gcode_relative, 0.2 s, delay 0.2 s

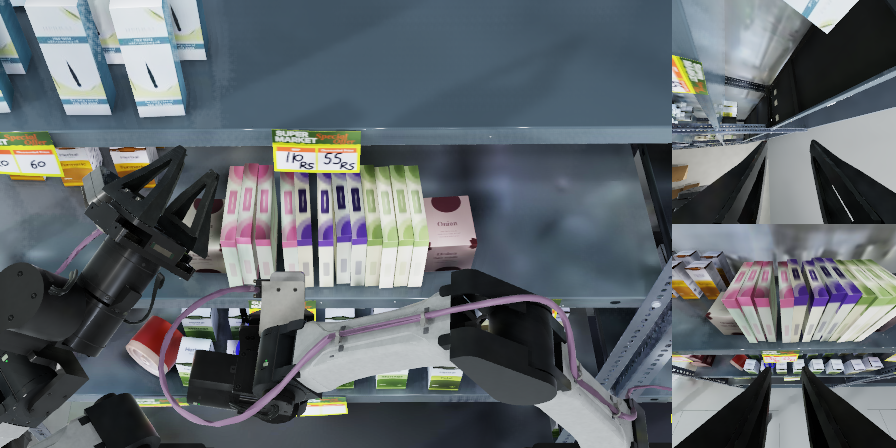R 185 110 121, 87 0 -50, 0 -100 0, 30. L 145 179 477, 71 -57 41, -9 51 86, 42. Camera -340 44 1103, 56 0 -83, 0 -100 0

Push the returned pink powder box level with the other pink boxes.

T1 G91 G1 X0.8 Y-0.4 Z-0.6 A0.0 B0.0 C0.0 S30.3
T2 G91 G1 X0.0 Y0.0 Z0.0 A0.0 B0.0 C0.0 S41.7
